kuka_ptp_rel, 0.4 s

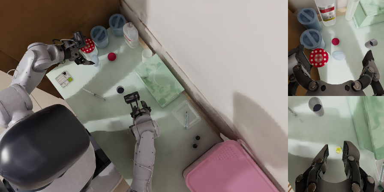R joints -61 -65 50 -110 -52 -23 75, 374 -11 135, 22 51 -83, 94 -33 5, 32. L joints 109 -80 -122 -133 52 -31 -61, 353 337 222, 77 -23 -59, -29 -96 -1, 121. Camera 291 -147 1471, 10 12 -99, 78 -63 0

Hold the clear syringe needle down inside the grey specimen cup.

R: PTP_REL {A1 6.10, A2 -3.42, A3 -10.14, A4 5.70, A5 0.06, A6 -3.65, A7 -0.76}
